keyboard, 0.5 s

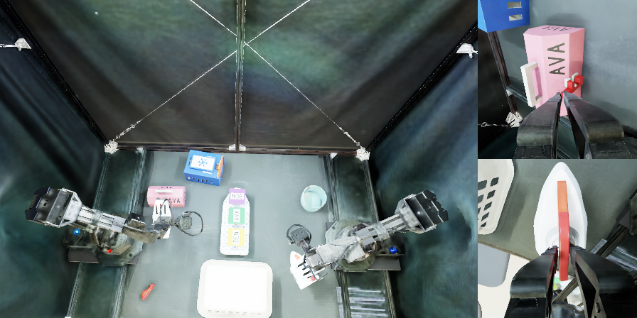R 260 1076 100, 1 100 -6, 89 2 46, 10. L -265 1155 339, 0 77 64, -1 64 -77, 0. Camera 1255, 2 90 43, 100 -2 0

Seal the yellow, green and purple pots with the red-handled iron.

R> d33 f8 s41 e7 x10
